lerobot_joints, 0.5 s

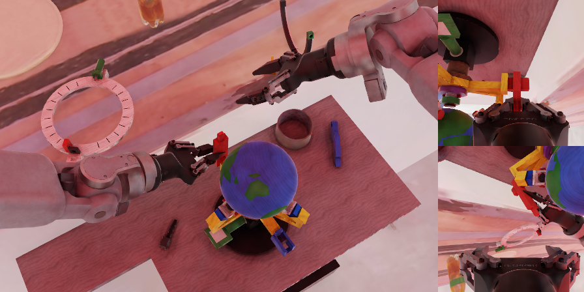R joints 27 68 -80 59 -93 26 55, 591 70 164, -8 82 -57, -91 17 38, 102. L joints 149 31 -67 -111 97 14 10, 516 105 33, 60 -61 -51, 71 71 -2, 14. Camera 99 29 882, 45 8 -89, 18 -98 0
{"right_j1.pos": 26.9, "right_j2.pos": 68.2, "right_j3.pos": -79.7, "right_j4.pos": 59.1, "right_j5.pos": -93.2, "right_j6.pos": 25.9, "right_j7.pos": 55.4, "right_grip.pos": 100, "left_j1.pos": 149.4, "left_j2.pos": 31.3, "left_j3.pos": -67.0, "left_j4.pos": -110.5, "left_j5.pos": 96.7, "left_j6.pos": 14.3, "left_j7.pos": 9.8, "left_grip.pos": 13}

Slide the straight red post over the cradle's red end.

{"right_j1.pos": 26.9, "right_j2.pos": 68.2, "right_j3.pos": -79.7, "right_j4.pos": 59.1, "right_j5.pos": -93.2, "right_j6.pos": 25.9, "right_j7.pos": 55.4, "right_grip.pos": 100, "left_j1.pos": 149.8, "left_j2.pos": 31.7, "left_j3.pos": -66.9, "left_j4.pos": -112.1, "left_j5.pos": 97.1, "left_j6.pos": 14.4, "left_j7.pos": 11.6, "left_grip.pos": 0}
